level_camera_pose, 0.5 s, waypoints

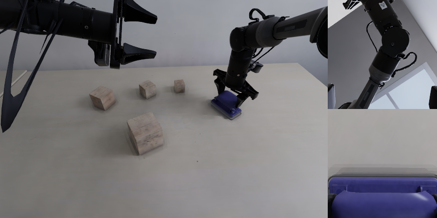R 230 389 448, 9 99 7, 55 1 -83, 72. L -34 139 369, 95 26 16, 2 -59 81, 79. Camera 439, -1 70 71, 100 2 0
R558597362509599507555501417072 L491535342595526516502441581079

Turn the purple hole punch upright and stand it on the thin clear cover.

R558598361509599506555500417057 L492535342595526516502441581080
